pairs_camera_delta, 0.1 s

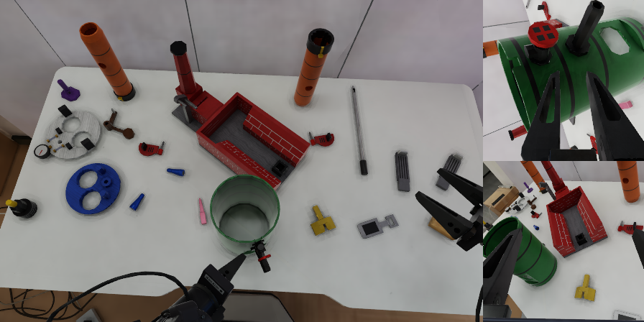R 299 40 477, -65 -63 42, 71 -32 62, 97. L -7 181 548, 59 -41 70, -30 69 66, 25. Camera 729, 0 -39 -92

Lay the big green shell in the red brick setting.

R: position x=+13 y=-8 z=-1 rotation rx=+2.4 ry=+0.1 rz=-1.1 grip=+1 | L: position x=+11 y=+5 z=+6 rotation rx=+4.6 ry=-3.3 rz=+1.9 grip=-1
